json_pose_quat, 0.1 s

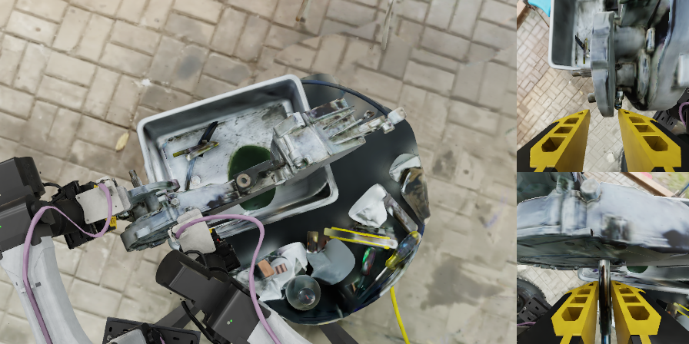R 241 157 223, 50 34 -80, 56 -83 0, 16. L 269 335 247, 25 -33 -91, -85 -53 -4, 36. Camera 241 48 1193, 14 2 -99, 15 -99 0
{"right": {"position": [0.241, 0.157, 0.223], "rotation": [0.092, -0.907, -0.279, -0.303], "gripper": 0.016}, "left": {"position": [0.269, 0.335, 0.247], "rotation": [0.086, 0.853, -0.476, 0.196], "gripper": 0.036}}

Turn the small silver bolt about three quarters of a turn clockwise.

{"right": {"position": [0.238, 0.155, 0.216], "rotation": [0.088, -0.910, -0.285, -0.287], "gripper": 0.000}, "left": {"position": [0.265, 0.335, 0.241], "rotation": [0.096, 0.858, -0.471, 0.181]}}
